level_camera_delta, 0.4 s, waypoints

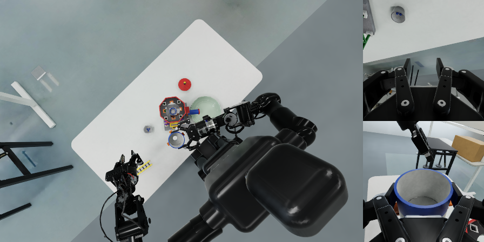R -35 862 -2, -91 18 -37, -40 -19 90, 76. L -265 899 -72, -25 77 59, -92 0 -39, 47. Camera 1173, -1 99 10, 100 1 0

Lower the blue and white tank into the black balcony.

R484457604484539498460 L500500500500500500501
